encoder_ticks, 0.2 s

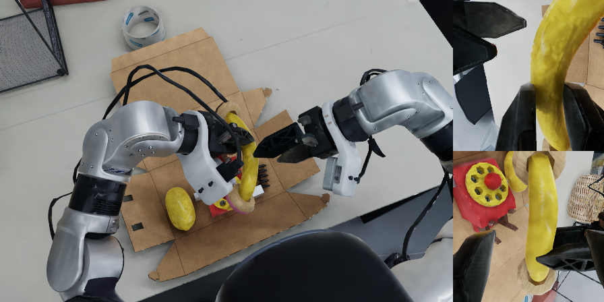R joints -49 -72 21 -3 10 -56 64, 242 -83 180, 10 77 -63, 9 62 78, 61. L joints -82 32 -41 28 2 -55 -72, 277 -55 166, -10 -75 -66, 5 66 -75, 16. Camera 94 45 674, 34 -13 -93, -36 -93 0
1488,1232,2290,2013,2164,1412,2776,61,1120,2407,1587,2366,2070,1417,1232,16

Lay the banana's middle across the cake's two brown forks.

1484,1225,2282,2024,2169,1412,2779,62,1113,2411,1591,2335,2131,1416,1248,0
